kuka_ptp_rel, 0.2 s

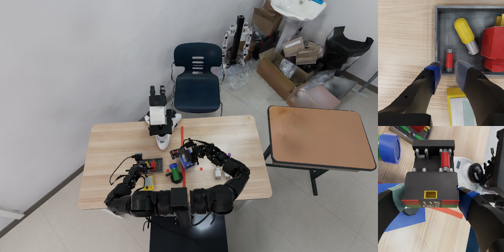R joints 50 34 -68 79 -14 33 24, 343 3 174, 25 76 -61, 72 27 64, 54. L joints -16 -49 42 82 -59 23 37, 300 266 56, 42 5 -90, 6 -100 -3, 16. Camera -182 -38 1380, 51 0 -86, -4 -100 -2

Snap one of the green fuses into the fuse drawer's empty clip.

R: GRIP(12.6)
L: PTP_REL {A1 -0.98, A2 1.79, A3 2.44, A4 7.01, A5 3.59, A6 6.40, A7 3.81}
L: GRIP(15.1)
